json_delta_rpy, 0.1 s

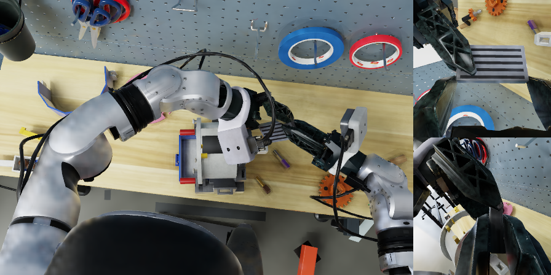R 285 -135 209, 44 89 -9, 77 -43 -48, 12. L 291 -106 204, 4 -73 -68, -7 68 -73, 66. Camera 105 -19 811, 23 3 -97, 14 -99 0

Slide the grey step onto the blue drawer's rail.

{"right": {"grip": 0.25}, "left": {"position": {"x": 0.8, "y": 0.1, "z": 0.2}, "rotation": {"roll": 0.0, "pitch": 0.0, "yaw": 0.2}, "grip": 0.31}}
